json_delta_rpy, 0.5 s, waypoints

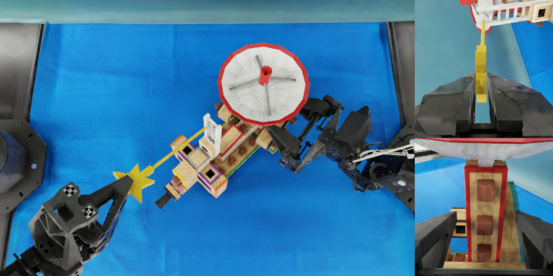R 83 -115 144, 58 81 -2, 81 -58 0, 51. L -100 109 329, 66 -64 -39, -27 27 -92, 8. Camera -174 -5 791, 30 2 -95, 2 -100 -2

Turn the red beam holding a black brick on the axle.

{"right": {"position": {"x": -0.8, "y": 2.8, "z": 0.9}, "rotation": {"roll": 0.2, "pitch": 0.2, "yaw": -0.3}, "grip": 0.16}, "left": {"position": {"x": -0.3, "y": 0.1, "z": -0.1}, "rotation": {"roll": 0.0, "pitch": 0.1, "yaw": 0.0}, "grip": 0.00}}
